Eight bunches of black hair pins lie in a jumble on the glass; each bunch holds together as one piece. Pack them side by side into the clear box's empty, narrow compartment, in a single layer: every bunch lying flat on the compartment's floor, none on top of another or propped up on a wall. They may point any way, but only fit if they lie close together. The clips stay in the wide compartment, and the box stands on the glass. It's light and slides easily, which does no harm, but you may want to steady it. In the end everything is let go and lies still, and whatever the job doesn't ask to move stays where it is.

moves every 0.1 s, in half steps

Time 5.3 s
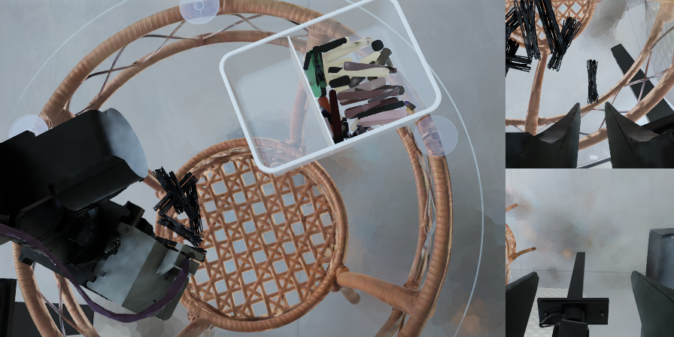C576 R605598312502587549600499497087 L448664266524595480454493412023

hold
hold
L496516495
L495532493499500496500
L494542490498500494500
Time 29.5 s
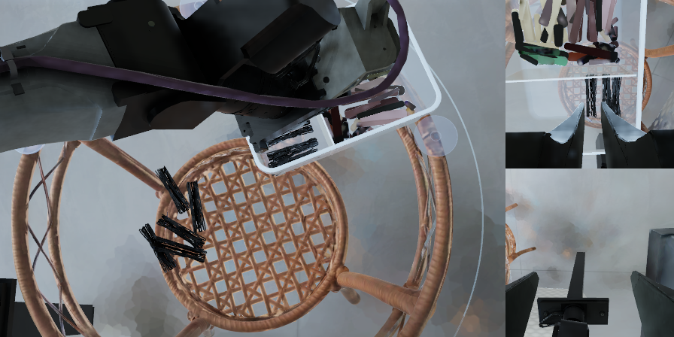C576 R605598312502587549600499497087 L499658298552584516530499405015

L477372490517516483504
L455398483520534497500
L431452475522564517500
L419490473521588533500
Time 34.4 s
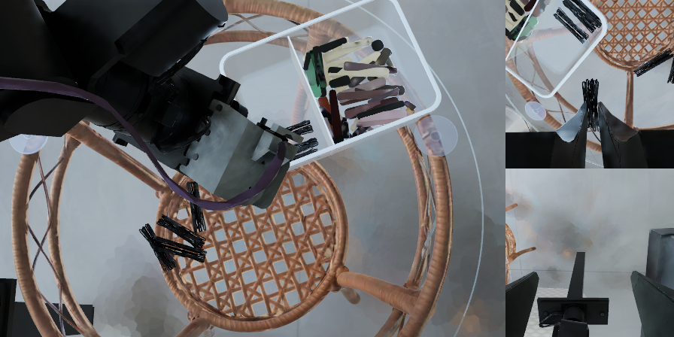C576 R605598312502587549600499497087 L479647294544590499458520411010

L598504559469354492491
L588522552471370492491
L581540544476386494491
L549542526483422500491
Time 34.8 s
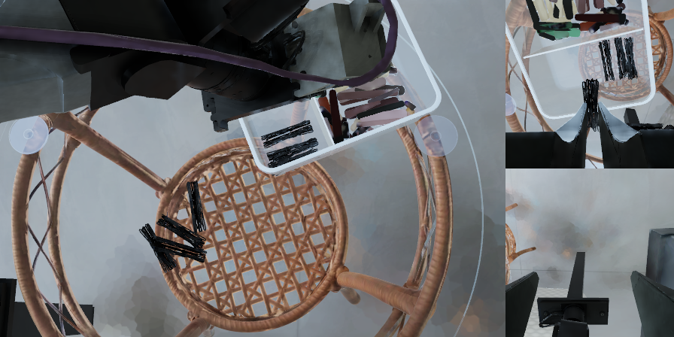C576 R605598312502587549600499497087 L492654301542590512516506401010

L527534515491452504491
L517510511498474501491
L518494513504484499491
L518488513506490498491
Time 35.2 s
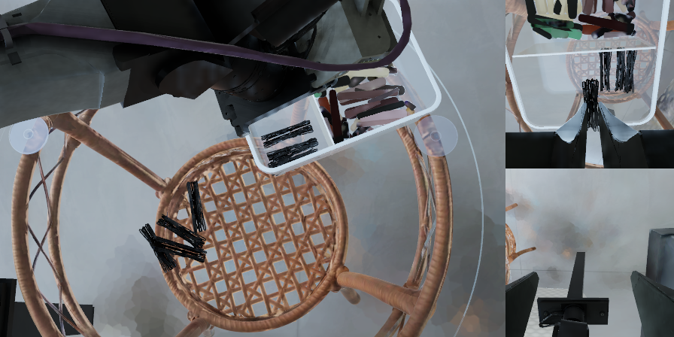C576 R605598312502587549600499497087 L492658301538592513529501404010

L518488513507492497491
L517490511508494499491
L515492511506494500491
L512494508504496500491
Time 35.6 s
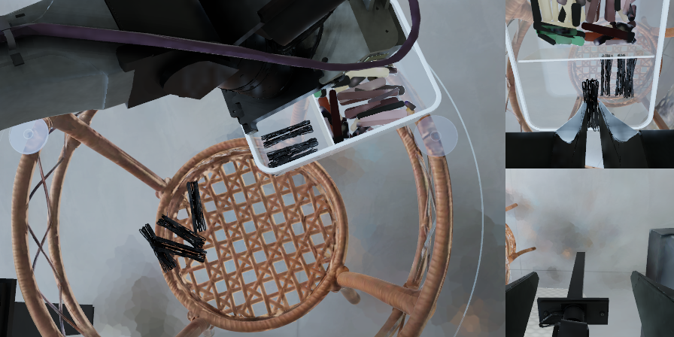C576 R605598312502587549600499497087 L494657302539591515531503405010

L505498507
hold
hold
L497502497
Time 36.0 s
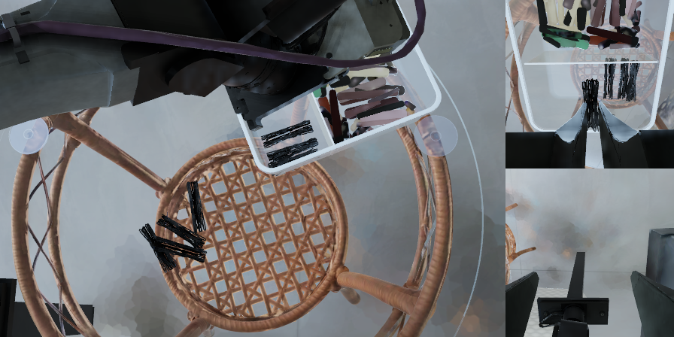C576 R605598312502587549600499497087 L495656302538591517532504405010

hold
hold
L499518498499500503491
L499536498498500505491
L499558498495500508491
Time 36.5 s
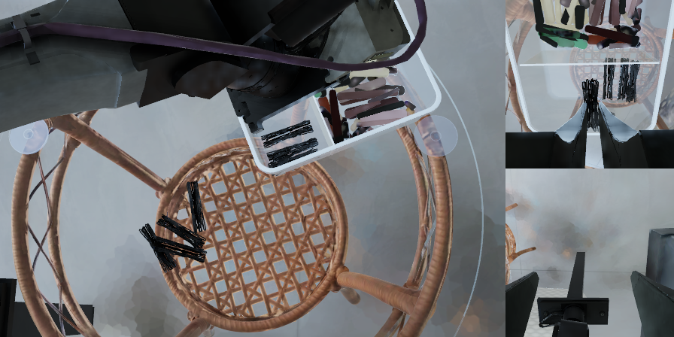C576 R605598312502587549600499497087 L495659302537592516532504405010

L499572498494500511491
L499574496492500512491
L499568496493502509491
L502548499495502504491
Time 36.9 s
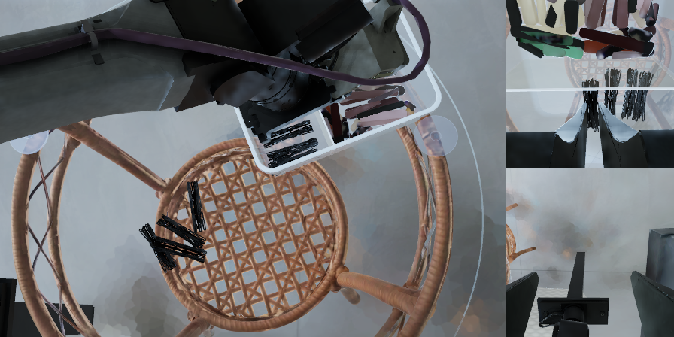C576 R605598312502587549600499497087 L494671302530595513532503405010

L504530499
L503516492495500498491
L503510486490500497491
L503510480486500497491
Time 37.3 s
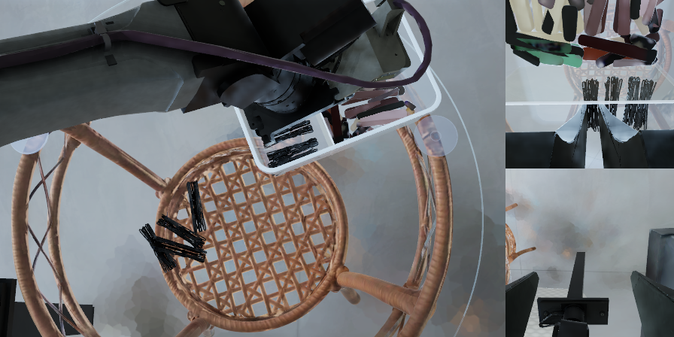C576 R605598312502587549600499497087 L495673302530595512532502405010

L505510474483500496491
L502506478486502497514
L502504482490502497505
L503476490495502493500
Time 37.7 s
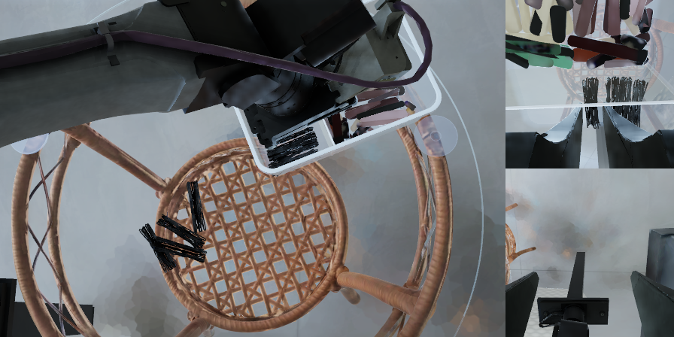C576 R605598312502587549600499497087 L495673300531595508532498405017

L506446493499502487500
L508406493503502480500
L511364496508502469500
L508334493510496464500
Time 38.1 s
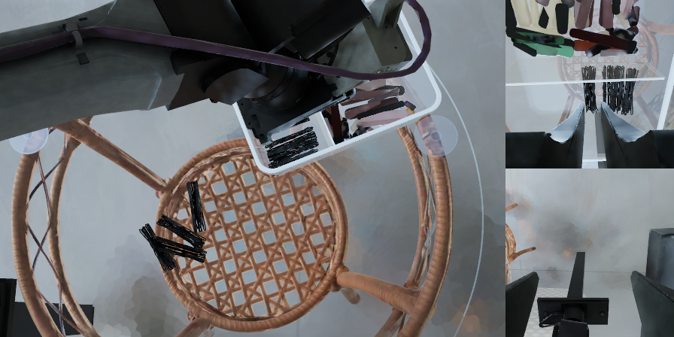C576 R605598312502587549600499497087 L496663300536593511532498405015

L497330486510492464500
L465388460492456486507
L437444436477422507507
L424492430473392519505
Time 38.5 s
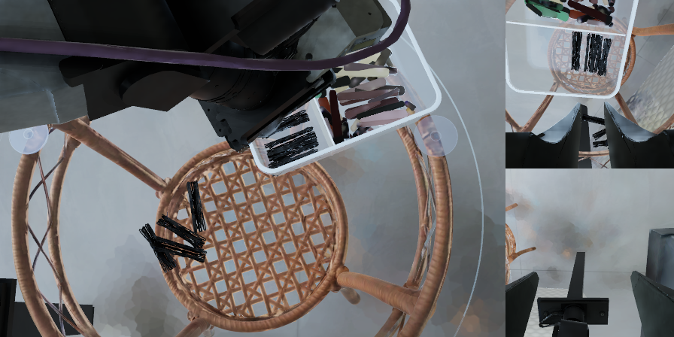C576 R605598312502587549600499497087 L490648292536592514551493414021

L423512439479376523500
L422518453491368523500
L421518462503364520500
L424522475519366516500
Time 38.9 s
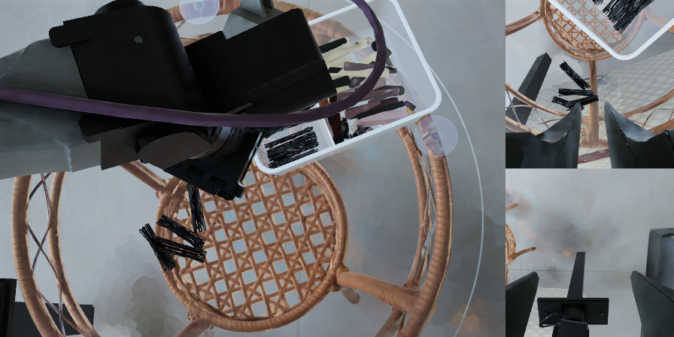C576 R605598312502587549600499497087 L478653282505598521591504459022

L426526485529368515500
L446546499531398503500
L465570509528428494500
L476564509519458493500
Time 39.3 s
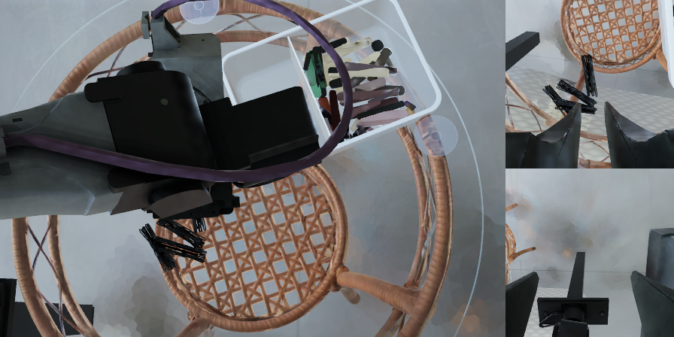C576 R605598312502587549600499497087 L471662280488595530599510507022

L477542507513476495500
L482520505507488497500
L484508504506494500500
L486502503
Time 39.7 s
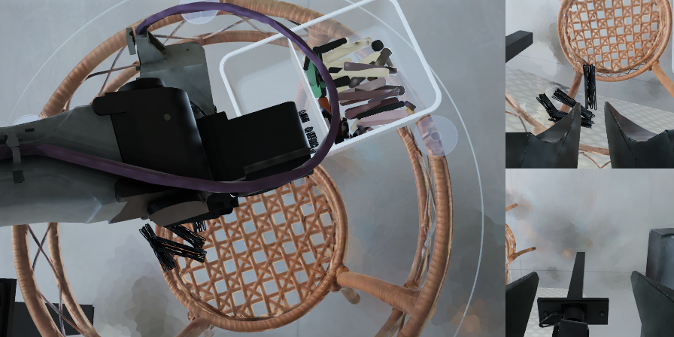C576 R605598312502587549600499497087 L470666280487594532599509514022

L486500503
L486500503
L486500503
L490498502
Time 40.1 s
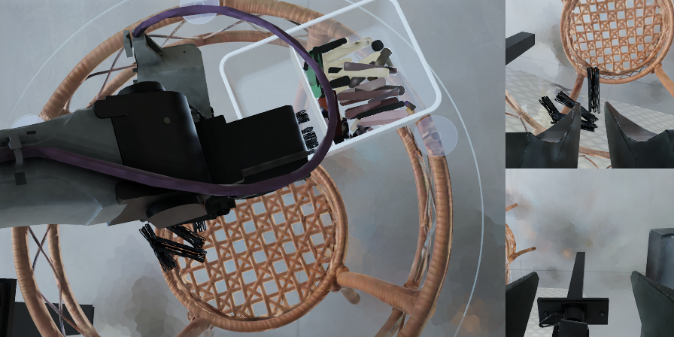C576 R605598312502587549600499497087 L469667280486593533598510514022

L494494502
L499492503
L500494500
hold
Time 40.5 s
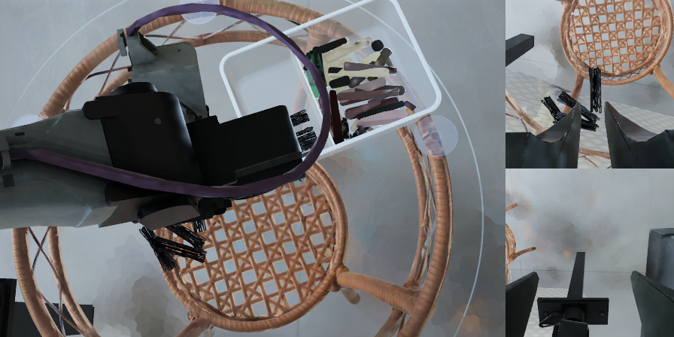C576 R605598312502587549600499497087 L469666281487593534599508515022

hold
hold
L499518496499500496500
L498538494498500494500
L493548492498500494500
